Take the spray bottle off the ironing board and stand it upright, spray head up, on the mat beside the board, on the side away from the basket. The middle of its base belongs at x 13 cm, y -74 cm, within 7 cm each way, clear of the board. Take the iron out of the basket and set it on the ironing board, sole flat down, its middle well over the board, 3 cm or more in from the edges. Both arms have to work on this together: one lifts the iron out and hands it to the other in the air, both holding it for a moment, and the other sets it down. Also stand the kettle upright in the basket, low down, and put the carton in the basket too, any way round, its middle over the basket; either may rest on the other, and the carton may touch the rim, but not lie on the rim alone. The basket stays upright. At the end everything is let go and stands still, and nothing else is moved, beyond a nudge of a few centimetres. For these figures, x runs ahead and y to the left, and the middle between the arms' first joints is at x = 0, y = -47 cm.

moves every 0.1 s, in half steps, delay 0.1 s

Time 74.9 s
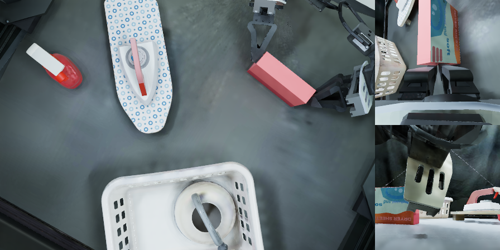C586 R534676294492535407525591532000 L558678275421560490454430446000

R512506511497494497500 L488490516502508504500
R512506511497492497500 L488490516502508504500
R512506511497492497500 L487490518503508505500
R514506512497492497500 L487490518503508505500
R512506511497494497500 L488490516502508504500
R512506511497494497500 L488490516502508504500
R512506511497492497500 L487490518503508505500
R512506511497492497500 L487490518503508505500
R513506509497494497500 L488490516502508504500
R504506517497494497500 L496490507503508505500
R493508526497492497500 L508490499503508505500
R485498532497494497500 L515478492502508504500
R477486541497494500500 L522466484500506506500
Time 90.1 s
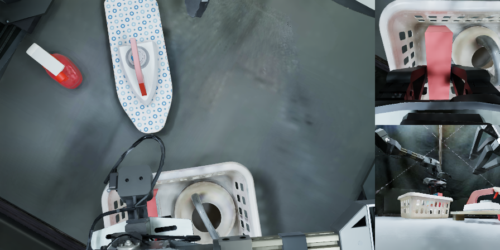C586 R504653308495534406525592532048 L484665215503600500401503487029

L500534500
L501528498
L501524498
L500520500
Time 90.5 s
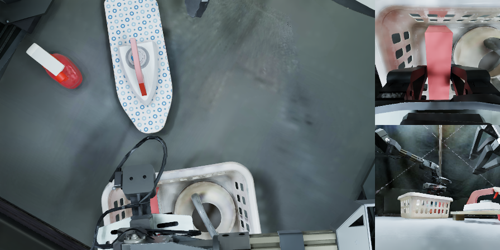C586 R504653308495534406525592532048 L484672215501600500401501487029

L501518498
L501520498
L503516500
L503516500
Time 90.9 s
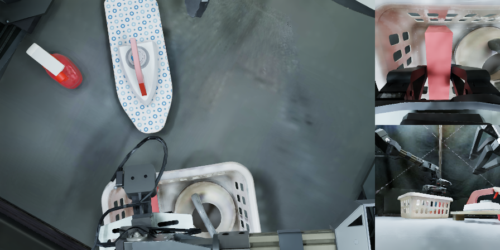C586 R504653308495534406525592532048 L484674215500600500401500487029

L503518500
L503520500
L503514500
L503510500
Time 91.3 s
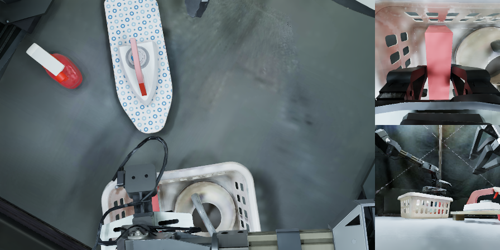C586 R504653308495534406525592532048 L484676215500600500401500487029

L503506500
L503504500
L503506500
L503506500
L503504500
hold
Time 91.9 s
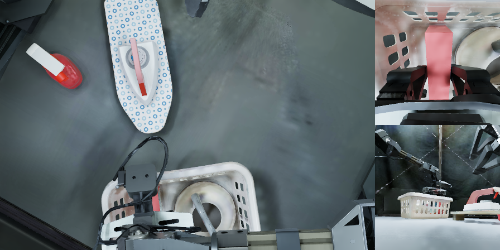C586 R504653308495534406525592532048 L484677215501600499401501487029

hold
hold
L500502500500500500520
L500502500500500500519
